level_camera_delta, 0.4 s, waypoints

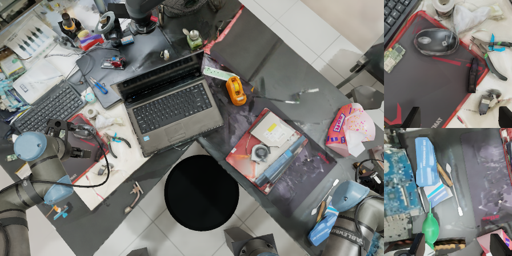R 541 967 6, 0 100 0, -56 0 83, 76. L -414 1089 156, 2 99 10, 99 0 -16, 88. Camera 1241, 0 98 22, 100 0 0

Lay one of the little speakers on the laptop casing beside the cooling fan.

R500500500500500500499 L543587514488512503501
